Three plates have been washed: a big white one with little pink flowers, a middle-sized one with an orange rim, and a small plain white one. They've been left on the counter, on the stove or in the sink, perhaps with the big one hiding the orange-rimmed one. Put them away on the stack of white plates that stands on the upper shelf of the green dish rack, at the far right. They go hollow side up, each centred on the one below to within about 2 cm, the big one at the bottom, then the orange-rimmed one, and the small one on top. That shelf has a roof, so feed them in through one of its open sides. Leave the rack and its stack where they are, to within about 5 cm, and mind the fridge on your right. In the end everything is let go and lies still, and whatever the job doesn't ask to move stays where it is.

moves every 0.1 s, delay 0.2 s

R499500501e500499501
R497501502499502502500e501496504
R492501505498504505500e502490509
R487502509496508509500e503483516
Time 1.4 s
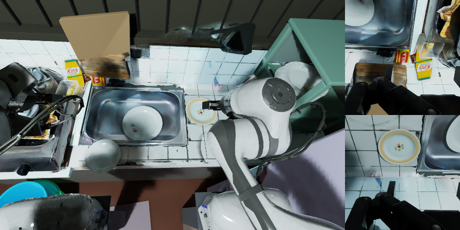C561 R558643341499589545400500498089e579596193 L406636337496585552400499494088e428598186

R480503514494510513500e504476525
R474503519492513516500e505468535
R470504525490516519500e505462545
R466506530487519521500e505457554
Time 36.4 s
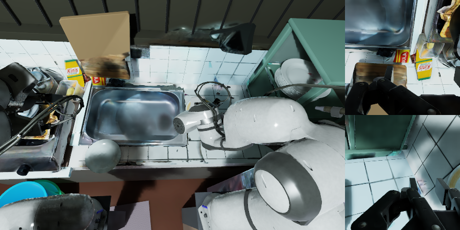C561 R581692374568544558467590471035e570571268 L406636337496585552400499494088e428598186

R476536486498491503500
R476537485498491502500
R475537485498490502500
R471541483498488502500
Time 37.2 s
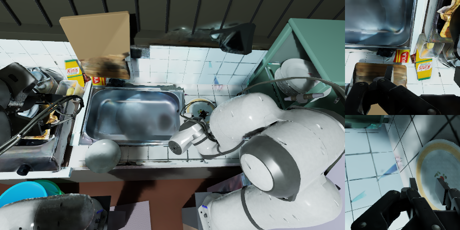C561 R566709368554546571472589463035e565574278 L406636337496585552400499494088e428598186

R482529486499492500500
R485526487499494501500
R491520489499496501500
R493516490499497501500
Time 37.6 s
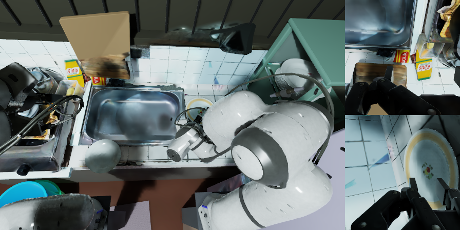C561 R559717366547546575476589461035e562577284 L406636337496585552400499494088e428598186

R494514491499497500500
R493513492499497500500
R493514491499497500500
R493514491499497501500
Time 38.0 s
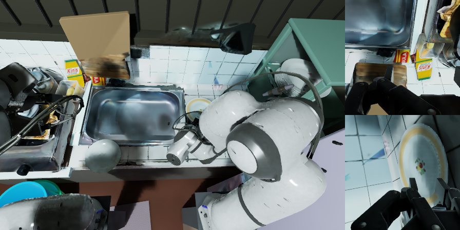C561 R557719365545546577477589460035e561579287 L406636337496585552400499494088e428598186

R493514491
R494513492
R496511493
R497509494
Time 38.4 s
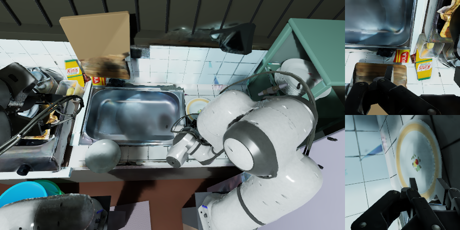C561 R556722364543546578478589460035e560580288 L406636337496585552400499494088e428598186

R498508495
R499507495
R499506495
R500506495
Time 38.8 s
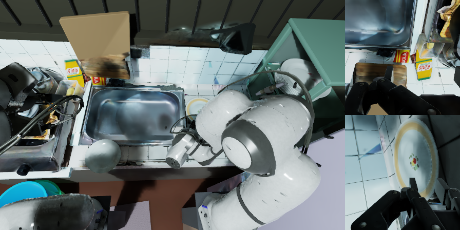C561 R555723364542546578478589460035e559580289 L406636337496585552400499494088e428598186

R501504496
R502502498
R503501499
R502499500
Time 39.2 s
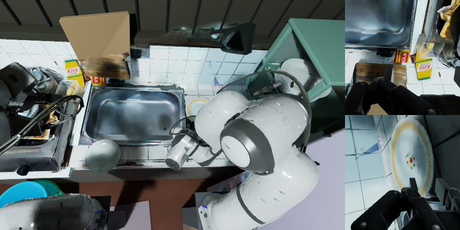C561 R554724363542547578478588459035e559581290 L406636337496585552400499494088e428598186

R502499500
hold
hold
hold
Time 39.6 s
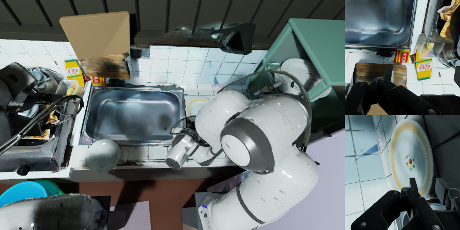C561 R555724363542547578478588459035e559581291 L406636337496585552400499494088e428598186

R501504502
R503508505
R506517510
R508523514
R507522513
R507521513
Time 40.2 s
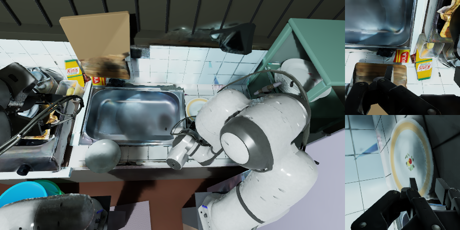C561 R556726364541546578478589459035e559582293 L406636337496585552400499494088e428598186

R506519513
R506515515
R508511517
R507508514
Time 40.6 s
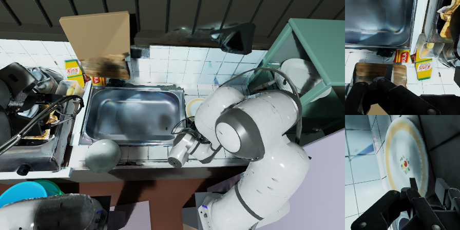C561 R557731366541547578478588459035e559585298 L406636337496585552400499494088e428598186

R507505513
R506504512
R506503512
R506504512
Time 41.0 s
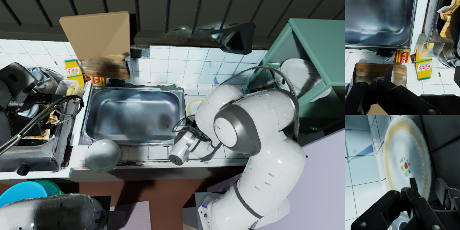C561 R559732370542546578478589459035e559587301 L406636337496585552400499494088e428598186

R506504511
R506505511
R504505509
R503505507
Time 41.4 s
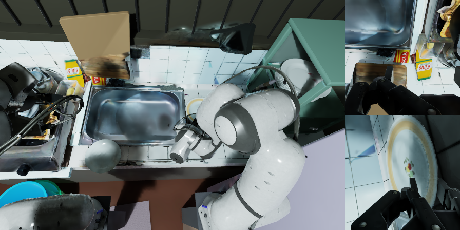C561 R560732372542545579478589460035e560587301 L406636337496585552400499494088e428598186

R502505505
R502504505
R502504504
R501504504
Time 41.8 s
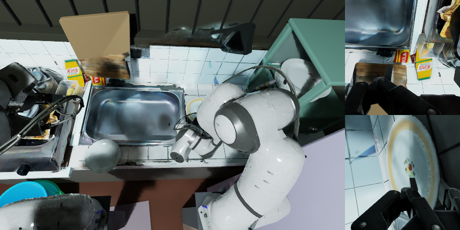C561 R560732373542545579478589460035e560588302 L406636337496585552400499494088e428598186

R500503502
R499503501
R499503499
R499503499
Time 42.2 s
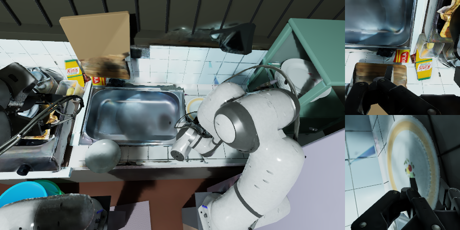C561 R561732374542546578477589460034e560588302 L406636337496585552400499494088e428598186

R499503498
R499503498
R499503498499499500465
R499503498499499500465
R499502499499499500468
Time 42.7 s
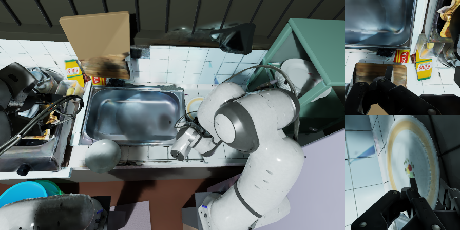C561 R561732374542546578478589459033e560588302 L406636337496585552400499494088e428598186

R499498501501499499478
R499496502501499499488
R499496501501500499495
R499496500501500500495
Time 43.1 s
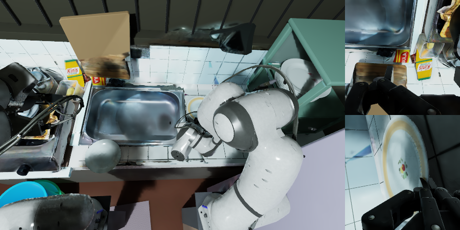C561 R561734374542548577478588458005e560589303 L406636337496585552400499494088e428598186

R499496500501500500495
R499496500
R500496500
R500497499
R500498499
R500491498
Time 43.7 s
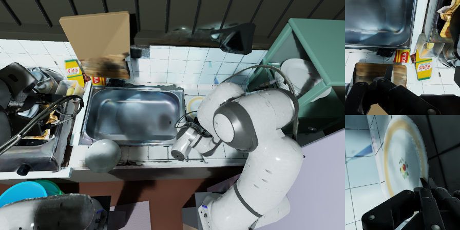C561 R561733374542547578478588458005e560588302 L406636337496585552400499494088e428598186

R500485498502500499495
R502471498503501498495
R503460497504503497496
R509450496504509497496
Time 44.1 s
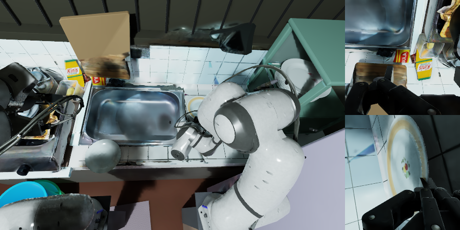C561 R560732375541546578478589459004e560587301 L406636337496585552400499494088e428598186

R514441496503515497496
R520437497503520497496
R523436497502524497496
R525437497501525498496
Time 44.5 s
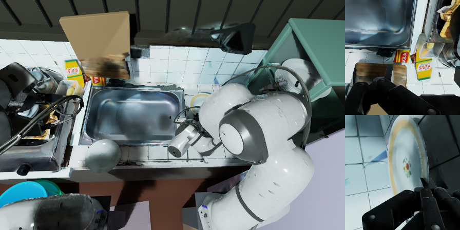C561 R562721375550543575477590464004e561582294 L406636337496585552400499494088e428598186

R525438499501526498496
R525439500501527497496
R525440500501527497496
R524442500501528497496
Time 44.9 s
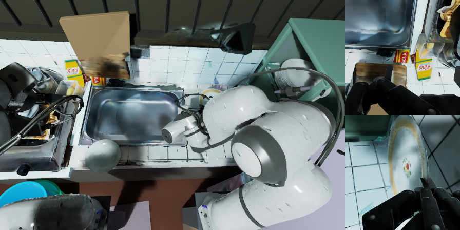C561 R570702375570542558468591473004e564576282 L406636337496585552400499494088e428598186

R524443500501528497496
R524443500500528496496
R524444501499528497496
R525445501499529497496
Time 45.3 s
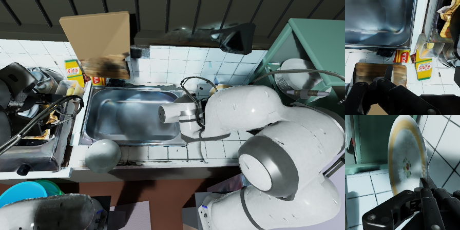C561 R577686375584540538463592484004e565574278 L406636337496585552400499494088e428598186

R526445501499529498496
R523454501499525498496
R518463502498521498496
R512479501498515499496
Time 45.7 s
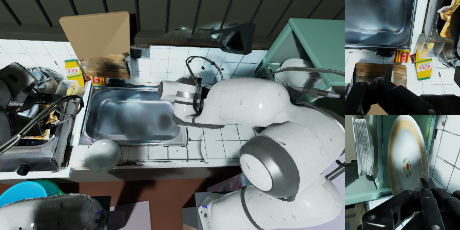C561 R583670375591538515462592495004e565574278 L406636337496585552400499494088e428598186

R507491501497510499496
R504497500497506499496
R503499499497505498496
R504498499497504498496
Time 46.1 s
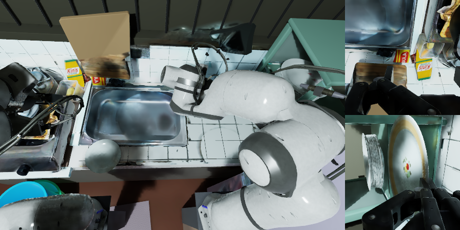C561 R585665376592539507461592499004e566575279 L406636337496585552400499494088e428598186

R504497499498504498496
R502497500498503499496
R502498501
hold
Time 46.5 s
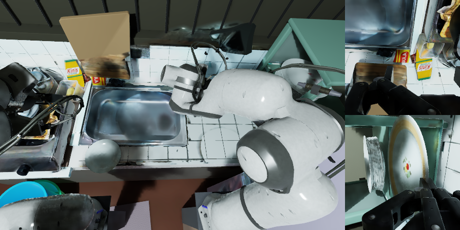C561 R586665375593537505463593499004e565575280 L406636337496585552400499494088e428598186

hold
hold
hold
hold
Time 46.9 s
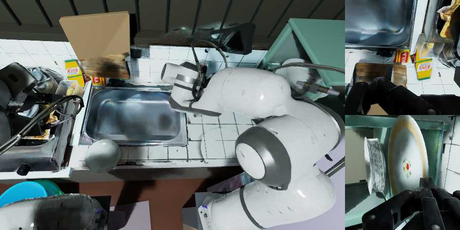C561 R586665376593537502463593498004e565576282 L406636337496585552400499494088e428598186

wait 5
R508494502500499500496
R517489505500497500496
R534478511499495500496
R548467518499492500496
R553466521500490501496
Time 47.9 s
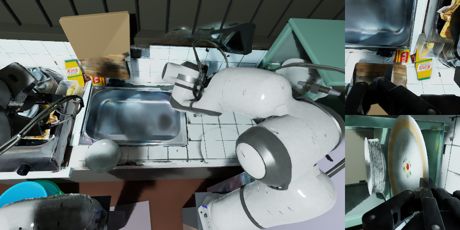C561 R589663376593537502463593497004e566575280 L406636337496585552400499494088e428598186

R552470519500490502496
R546475515500490501496
R542481514500491501496
R541485515500492501496
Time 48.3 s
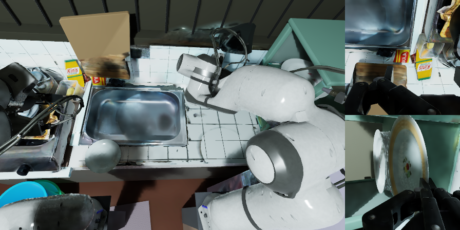C561 R605653382593538505463593494004e570573276 L406636337496585552400499494088e428598186

R541488516501492501496
R544491517501493500496
R545494517501494500496
R545496518501494500496
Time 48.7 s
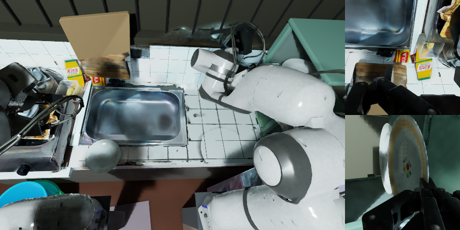C561 R616649385592538508463592493004e573572273 L406636337496585552400499494088e428598186

R545497518501495501496
R546497518501495501496
R546498519500495501496
R547499520500495501496
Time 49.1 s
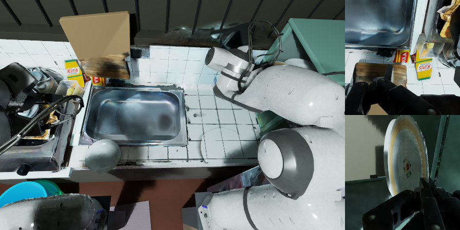C561 R632647388592538509463592493004e576572273 L406636337496585552400499494088e428598186

R547501520500495502496
R547503520501495502496
R547503520501496502496
R545503520501496501496
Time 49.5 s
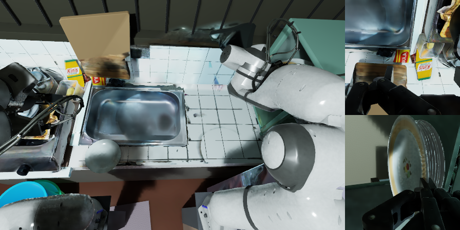C561 R646647390591540509461592492004e579573274 L406636337496585552400499494088e428598186

R540503520500495501496
R532503520500495500496
R526506519500495501496
R520507517501495502496
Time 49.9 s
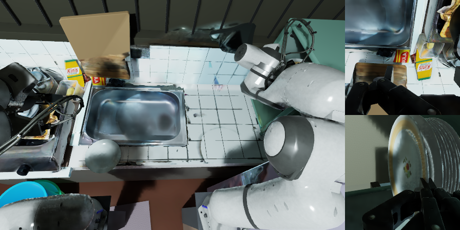C561 R658647392591541509460591492004e581573277 L406636337496585552400499494088e428598186

R517508516501495502496
R514508515501495502496
R510506514501496502496
R506507514501496502496
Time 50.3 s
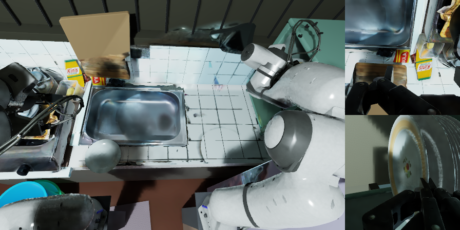C561 R664649393590543509458590492004e582574279 L406636337496585552400499494088e428598186

R504508513501496502496
R503510512501496502496
R503509512501496502496
R502509511501496501496
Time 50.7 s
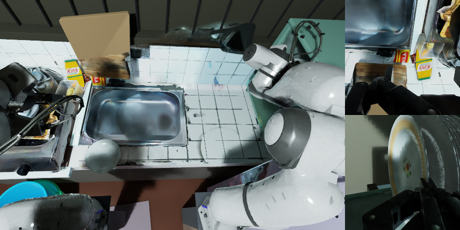C561 R666650394590543509457590492004e583575281 L406636337496585552400499494088e428598186

R502509511501496501496
R501507511501496501496
R501505511502496501496
R501503511502496501496
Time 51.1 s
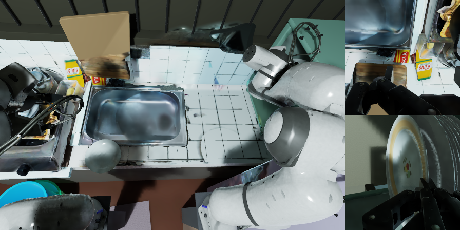C561 R666652394590544509457590491004e583575281 L406636337496585552400499494088e428598186

R501502511502496501496
R502502511502496501496
R502502511502496501496
R502502509502497500496
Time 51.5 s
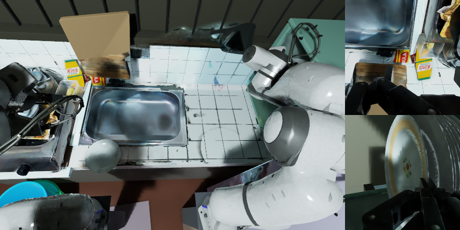C561 R666653394589544509457590490004e583575282 L406636337496585552400499494088e428598186

R501502507
R499501504
R498501503
R498501501
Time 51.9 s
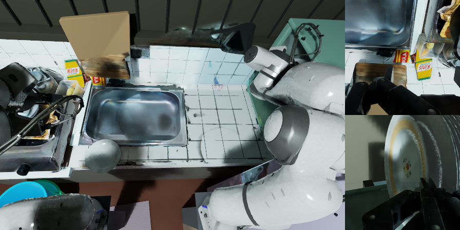C561 R667653396589545512456589490004e584575282 L406636337496585552400499494088e428598186

hold
hold
hold
hold
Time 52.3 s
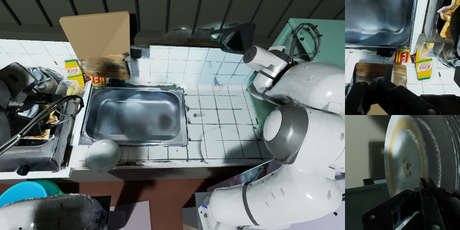C561 R666653397589544513457590491004e583576283 L406636337496585552400499494088e428598186

R500500499499500502514
R501499499499500504500
R501498499499500507511
R500501497498500511500
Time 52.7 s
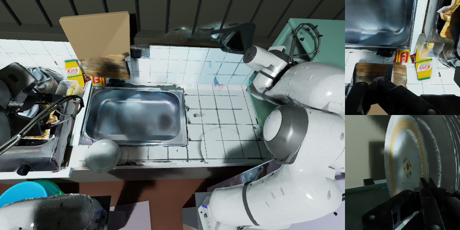C561 R666652397589544513457590492014e584576283 L406636337496585552400499494088e428598186

R497502496497500514504
R494499495496500516506
R485497494496499516500
R476495493497499516500
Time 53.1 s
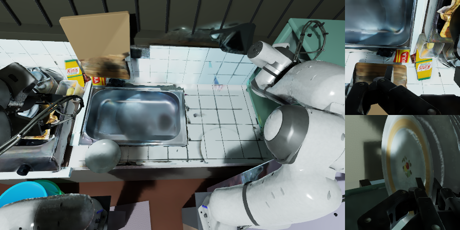C561 R666652398585551512450586491020e584575282 L406636337496585552400499494088e428598186

R464493492498499512500
R455491491498499508500
R456492489498499505500
R452494483497502501506
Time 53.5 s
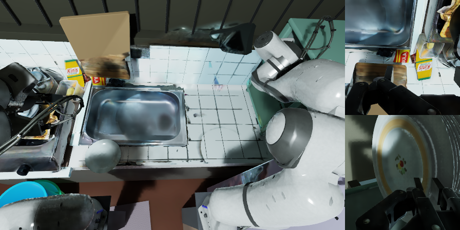C561 R660649398578561512440579491022e583574279 L406636337496585552400499494088e428598186

R451494479497504498506
R448494478498506495505
R448492479499506493507
R454491480500506492507
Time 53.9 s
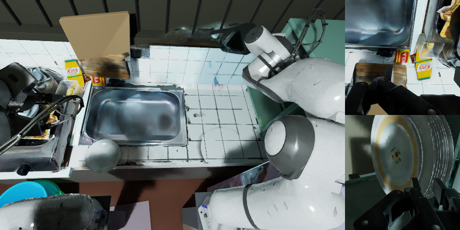C561 R649646398579560512441580491028e581573276 L406636337496585552400499494088e428598186

R462492480500506493505
R470493481500505494500
R477495482499505494500
R485497483499504496500
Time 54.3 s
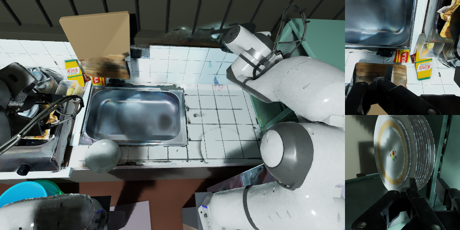C561 R634643396584553509447585495035e577573275 L406636337496585552400499494088e428598186

R487498484498503497500
R489499485498503497500
R488498485498503497500
R487498485499503497500
